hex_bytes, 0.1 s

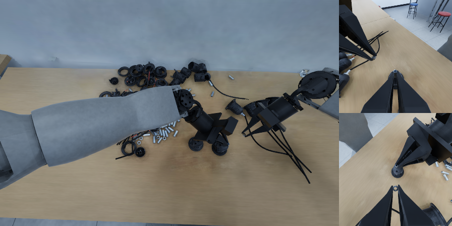R 245 479 150, -60 71 -37, -51 1 86, 12. L 177 499 124, 73 52 -45, -53 1 -85, 7. Base. Head 0 62. Camera 573, -1 91 42, 100 1 0

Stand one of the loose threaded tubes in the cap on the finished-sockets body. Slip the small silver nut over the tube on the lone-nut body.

800800800800800800FFF80080080080180C80CFFF800800800800800
